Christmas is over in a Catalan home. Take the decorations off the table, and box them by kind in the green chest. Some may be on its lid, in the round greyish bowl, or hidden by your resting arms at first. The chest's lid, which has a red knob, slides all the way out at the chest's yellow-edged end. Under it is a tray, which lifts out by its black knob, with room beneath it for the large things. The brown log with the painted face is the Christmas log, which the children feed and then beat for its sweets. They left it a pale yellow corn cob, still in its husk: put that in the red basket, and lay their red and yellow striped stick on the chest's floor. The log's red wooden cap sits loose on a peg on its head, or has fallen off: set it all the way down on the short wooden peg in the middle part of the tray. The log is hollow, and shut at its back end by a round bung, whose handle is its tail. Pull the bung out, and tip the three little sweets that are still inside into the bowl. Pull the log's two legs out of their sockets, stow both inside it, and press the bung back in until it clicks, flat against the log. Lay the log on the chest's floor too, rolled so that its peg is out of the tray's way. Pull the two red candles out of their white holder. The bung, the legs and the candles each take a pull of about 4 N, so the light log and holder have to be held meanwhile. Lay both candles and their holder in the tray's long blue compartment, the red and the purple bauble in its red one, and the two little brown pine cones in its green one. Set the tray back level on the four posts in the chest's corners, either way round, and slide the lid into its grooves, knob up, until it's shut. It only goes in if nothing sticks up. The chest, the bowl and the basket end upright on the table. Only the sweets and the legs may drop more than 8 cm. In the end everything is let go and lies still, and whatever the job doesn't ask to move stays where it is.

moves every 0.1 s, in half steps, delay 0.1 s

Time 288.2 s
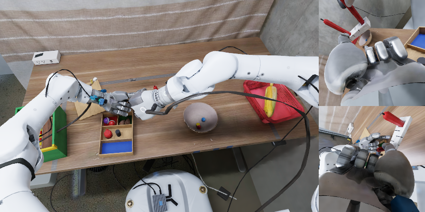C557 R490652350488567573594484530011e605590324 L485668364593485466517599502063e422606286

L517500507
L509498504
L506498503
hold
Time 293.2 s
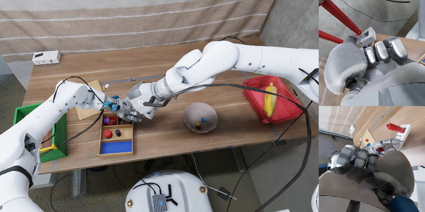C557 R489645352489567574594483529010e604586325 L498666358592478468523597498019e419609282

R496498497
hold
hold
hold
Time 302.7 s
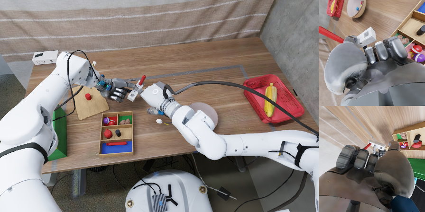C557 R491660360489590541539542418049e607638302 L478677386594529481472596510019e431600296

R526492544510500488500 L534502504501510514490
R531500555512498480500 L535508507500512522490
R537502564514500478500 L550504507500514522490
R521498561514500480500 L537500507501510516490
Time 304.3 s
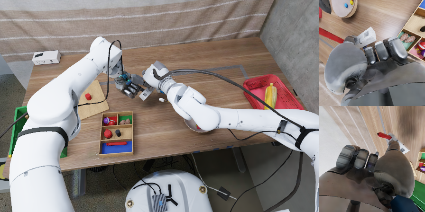C557 R497658385516579559554544428049e604627312 L491679387582549470453587515019e445594304

hold
hold
hold
hold
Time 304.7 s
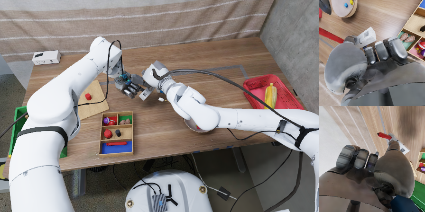C557 R497658385516579560554544428049e605627312 L490679387582549470453587515019e445593304

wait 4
R509506508499500504490
R515514515500500508490
R528526524499502508500
R530528524499502508500
R528524524499502506500
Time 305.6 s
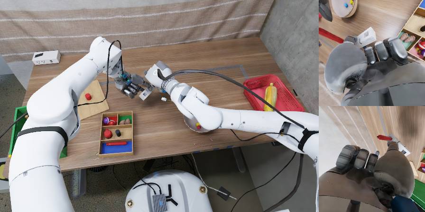C557 R499661388511579560553547429041e607627311 L490679387582549470453587515019e445593304

R521518516499502504500
R514516513
R508516510
R508516512
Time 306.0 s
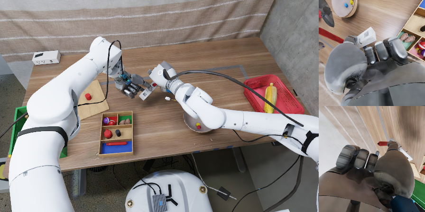C557 R502664391509579560551548429041e609628309 L490679387582549470453587515019e445593304

R506514509
R505510507
R503510507
R502512509
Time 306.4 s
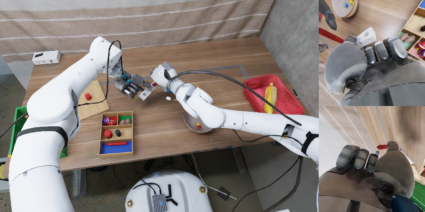C557 R503666393510579560551548429041e609629309 L490679387582549470453587515019e445593304

R503510507500500502460
R502506502500500502460
R502502500498500502493
R502502498498502500493
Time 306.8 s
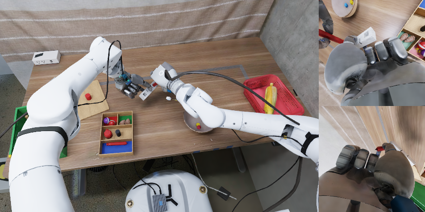C557 R503667394509579560551548429011e609629308 L490679387582549470453587515019e445593304

R502502498500502500493
hold
hold
hold
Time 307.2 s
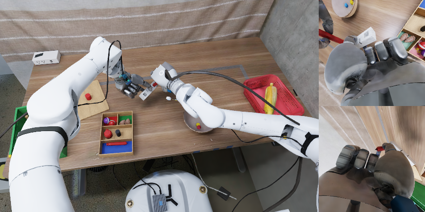C557 R503667394509579560551549429011e609629308 L491679387582549470453587515019e445593304

hold
R500498500
R500494500
R503480496
R505468495
R507464497 L495502503
R507464497 L496502501
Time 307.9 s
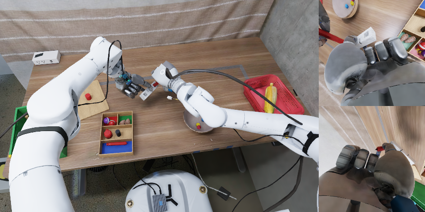C557 R504664393510580559550548428011e610628309 L491679387582549470453587515019e445593304

R504478499
R502486502 L507500497
R499492504 L504500499
R499492504 L504500499
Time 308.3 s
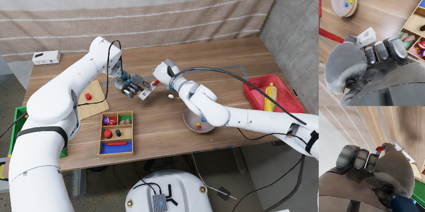C557 R505662392509580560550548428011e612627309 L490679388582549470453587515019e445593304

R497492504
R497492504
R500494502
hold
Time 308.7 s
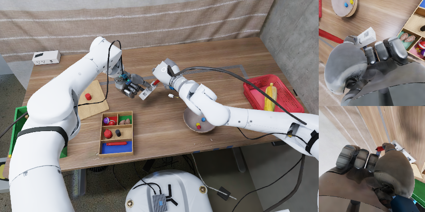C557 R505661392509580560550548428011e612627309 L490679388582549470453587515019e445593304

hold
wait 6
R509502504500502500493e503504494
R537508517497510504493e514516480
R582518532497520506493e526530460
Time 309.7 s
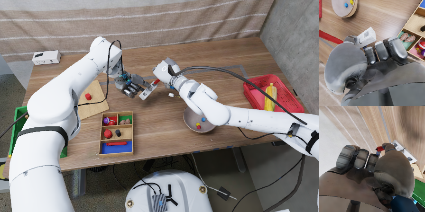C557 R506660393509579560549549428011e613627307 L491679388582549470453587515019e445593304

R629530540497530506493e540540440
R667544541495536503493e548542426
R693550534496538501493e552536416
R701550523496538497493e553528414
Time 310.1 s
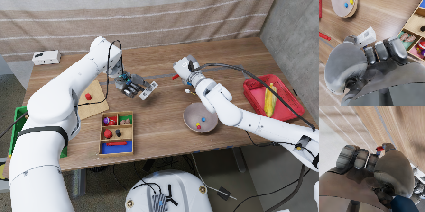C557 R532664401518580557533550420011e620633297 L491679388582549470453587515019e445593304

R689542513497534493493e547518423
R654534502497526493493e536510438
R600524496499518494493e524504458
R546514494501508496493e510502479
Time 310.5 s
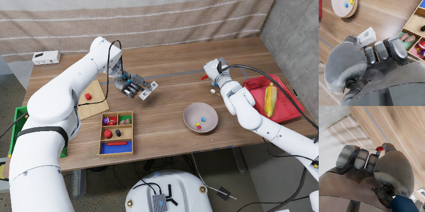C557 R564670404532580551517548414011e628637284 L491679388582549470453587515019e445593304

R513508496
R504504499
hold
hold
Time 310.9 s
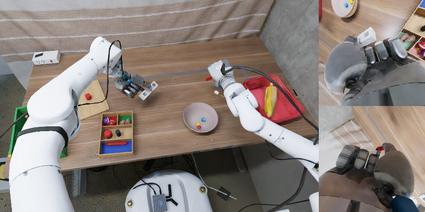C557 R567671404534579551516548414011e629637282 L491679388582549470453587515019e445594304

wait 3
L504502499e500504500
L517510495501504496490e496514497
L536520491504510489490e493528493
L558528484507514483490e488544488
L567534478508514479490e485558483
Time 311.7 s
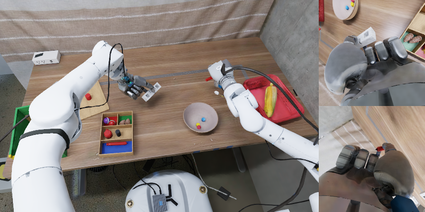C557 R568671404534579551516548414011e629637282 L495682387582546467458589519019e445598303

L578530474511516472490e482570474
L582524473516516468490e480580466
L574516473518514467490e477588457
L564504473523512466490e477592447
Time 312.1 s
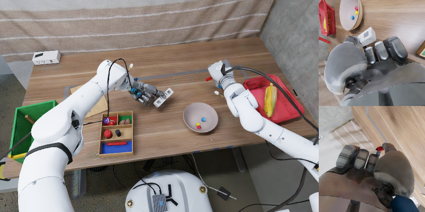C557 R568671404534579551516548414011e629637282 L510688382585535461477592533019e441611297

L545494476529510467490e474594434
L519488475532506469490e472594422
L493482474535502474490e470592409
L462480473540500481490e470586397
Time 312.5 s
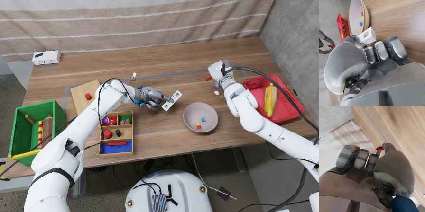C557 R568671404534579551516548414011e629637282 L517687378588527461498585553019e436629284

L435480466543498488490e470576389
L412486457542496496490e469564380
L394494446542496506490e471552374
L384498436540496516490e473540371
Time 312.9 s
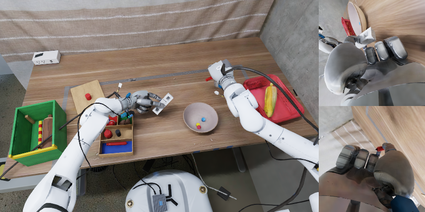C557 R568671404534579551516548414011e629637282 L504684370589534469502565576019e431643263

L380502423536498523490e473526371
L382504415533500531490e475512373
L385508407530504538490e476500379
L394510405525508541490e478490388
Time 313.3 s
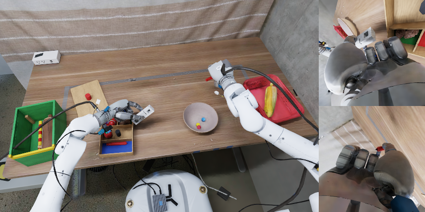C557 R568671404534579551516548414011e629637282 L482685355580557480493542590019e426648239

L406510405521510541490e480482399
L415510411517510542490e482476409
L428510417511510539490e486474422
L440506428508512534490e487474437
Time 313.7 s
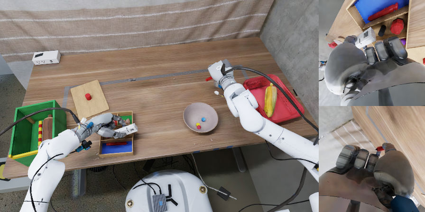C557 R568671404534579551516548414011e629637282 L464688337558580484490527596019e422645220

L452504442507510530490e489476451
L463502459504508521490e492480464
L478500476502504513490e495488481
L487498492501502506490e498494491
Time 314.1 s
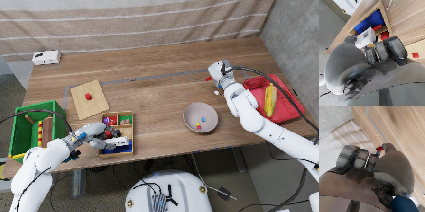C557 R568671404534579551516548414011e629637282 L456689326542589483493522597019e421641211

L496496499
L498496502
L495496503
L495498503
L498498502
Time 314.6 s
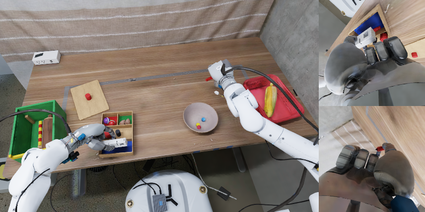C557 R568671404534579551516548414011e629637282 L455689325540590483493522597019e420640210

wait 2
L500518500
L500536500
L502552498
L504558499
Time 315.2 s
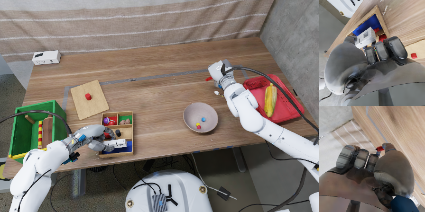C557 R568671404534579551516548414011e629637282 L454693326539591484493521598019e421641211

L504544499
L504528499
L504510501500498498516
L504504501500498498516
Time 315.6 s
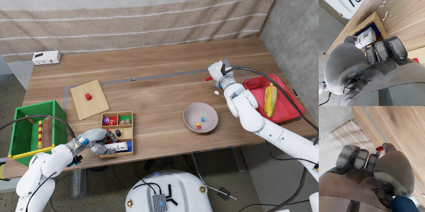C557 R568671404534579551516548414011e629637282 L454701326540590483493521597019e422642211

L504502501500500500513
hold
hold
hold
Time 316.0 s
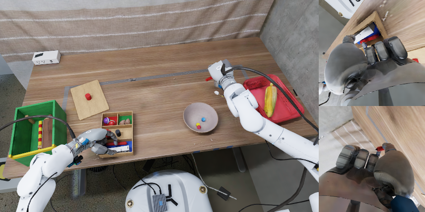C557 R568671404534579551516548414011e629637282 L455701326540590484492521597029e422642211

hold
L500462498
L500422500
L495400503502500500540
L496400501502500500540
L496440501502500502520
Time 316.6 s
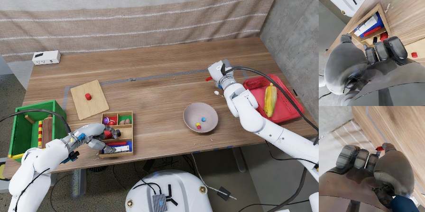C557 R568671404534579551516548414011e629637282 L455687325541590483493522597057e420640210

L495478503502500502505
hold
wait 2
L474498520500492502500e496500509
L417488572500474502500e488500541
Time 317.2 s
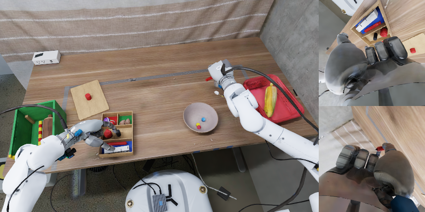C557 R568671404534579551516548414011e629637282 L454681326540590484492521597069e419639212

L353472623500456502500e480496574
L312450646502444502500e475488593
L317440629504446501500e476480587
L374450584504464501500e483482560
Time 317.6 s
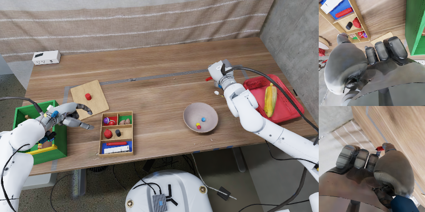C557 R568671404534579551516548414011e629637282 L425676348543590496462522590069e416638223

L446474537502486500500e493492529
L492494511
hold
hold
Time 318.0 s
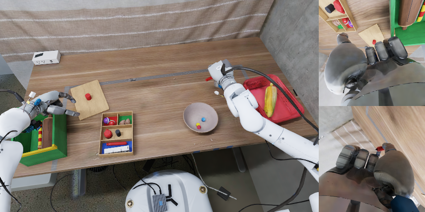C557 R568671404534579551516548414011e629637282 L414671356542591502452521585069e414636230

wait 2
R480502488497500504493
R462506475495500507493
R440508462492498509493
R432508459490498508493
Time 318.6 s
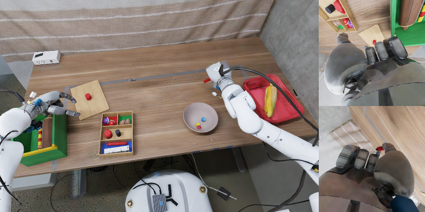C557 R564672401532581549514547413011e627639282 L414671356542591502452521586069e414636230

R428508458492496511493
R452502473497496507493
R455506471495498507493
R446508463493500507493
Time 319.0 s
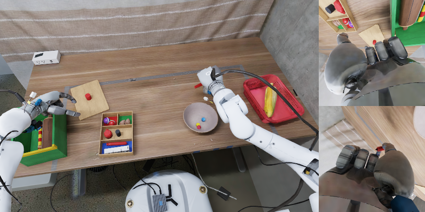C557 R553673394527585545513543411011e623642282 L414671356542591502453521586069e414636230

R429508456492496509493
R449504470495496507493
R453504471495498507493
R443504465494498509493
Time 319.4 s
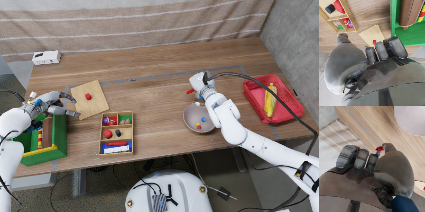C557 R544675387523588542512540409011e619646282 L414671356542591502453521586069e414636230

R429508456492496511493
R453504471495496507493
R453504471495496507493
R443506465495498507493
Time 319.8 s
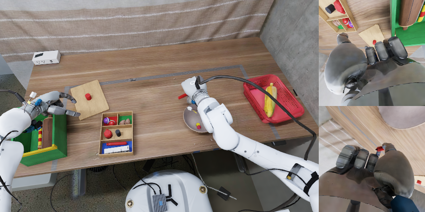C557 R534676381518591538512537408011e614649282 L414671356542591502453521586069e414636230

R429508456492496509493
R451506468495496507493
R455504471495498507493
R445506465495498507493
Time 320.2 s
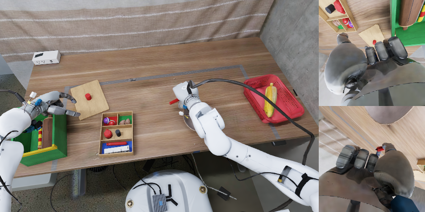C557 R524678375513593535511534407011e608653281 L414671356542591502453521586069e414636230

R431510455492496509493
R453506469495496507493
R453506469495496507493
R446508463495496507493
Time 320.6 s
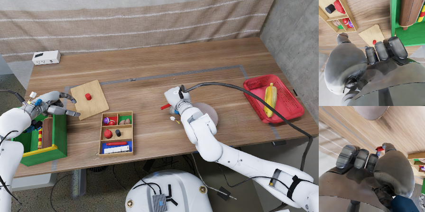C557 R514679368508594532511531406011e602656280 L414671356542591502453521586069e414636230

R433512455492496509493
R455510469493498505493
R453508467495496505493
R444508463495496507493
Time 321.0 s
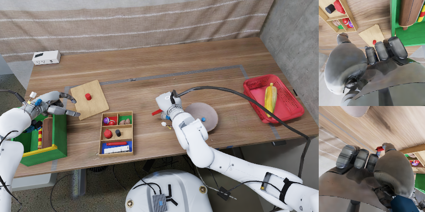C557 R504680362504596529512528405011e595658278 L414671356542591502453521586069e414636230

R433510455494494509493
R455508469495496507493
R455508469495496507493
R446508463495496507493
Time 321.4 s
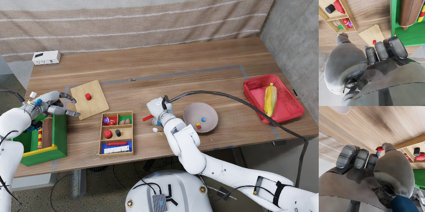C557 R495682356498597526513526404011e589660276 L414671356542591502453521586069e414636230

R433510453494496509493
R453506467497496506493
R455506467495496505493
R446506463495496507493
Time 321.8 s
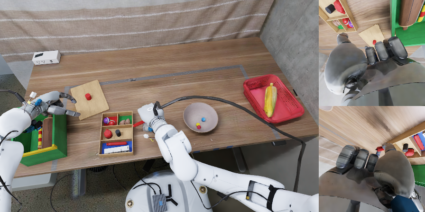C557 R485683349493597523514523404011e583661273 L414671356542591502453521586069e414636230

R433508455494494509493
R455508467497496507493
R455508467497496507493
R446510461497496507493
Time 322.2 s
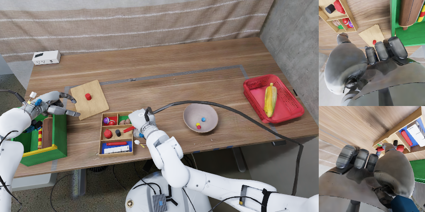C557 R475684343488597520515522404011e578662270 L414671356542591502453521586069e414636230

R433510453494494509493
R455508467495496505493
R459518470497498506493
R451528467497496507493
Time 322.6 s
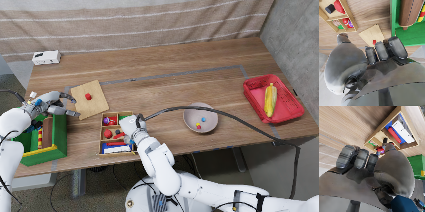C557 R465686337482597518516521404011e572662267 L414671356542591502453521586069e414636230

R454532461495494505493
R475542479
R486558489
R496552491
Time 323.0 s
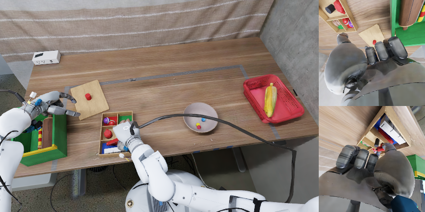C557 R459693332479596516518520404011e569663263 L414671356542591502453521586069e414636230

R499532494
R498510498498500502518
R498504500498500502518
R498498500500500500512
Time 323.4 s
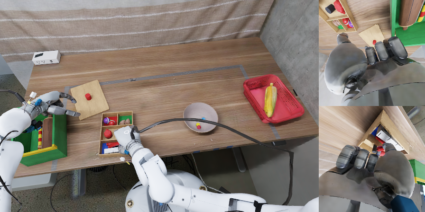C557 R459699331479597515518519403017e569663261 L414671356542591502453521586069e414636230

hold
R496498497
R496500497
hold
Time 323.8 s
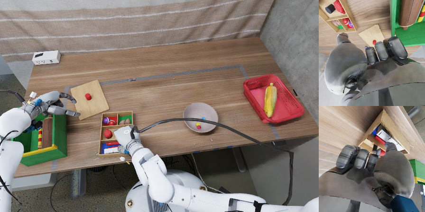C557 R459699331479597516518519403023e569663262 L414671356542591502453521586069e414636230

R498464500
R498426500
R495400505502500502540
R495398503501500504540
R495436503501500504528
